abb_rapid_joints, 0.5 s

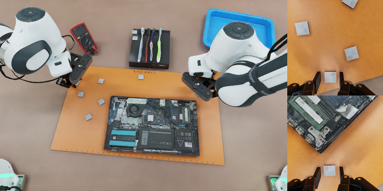R joints 32 16 8 -145 -7 162 -86, 345 -221 17, 1 0 -100, 73 69 0, 40. L joints -30 15 0 -147 3 162 80, 387 307 16, -1 0 -100, -92 38 1, 39. Camera -8 8 709, 43 1 -90, 2 -100 0
T_ROB_R: MoveAbsJ [32.1,16.3,7.9,-144.7,-6.9,161.6,-86.3], vmax, fine, tool0;
T_ROB_R: g_MoveTo 40.1;
T_ROB_L: MoveAbsJ [-30.0,14.6,-0.4,-147.2,2.6,162.2,80.2], vmax, fine, tool0;
T_ROB_L: g_MoveTo 39.4;

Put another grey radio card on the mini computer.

T_ROB_R: g_MoveTo 39.5;
T_ROB_L: MoveAbsJ [-29.7,14.6,-0.6,-147.4,2.8,162.4,80.3], vmax, fine, tool0;
T_ROB_L: g_MoveTo 0.0;
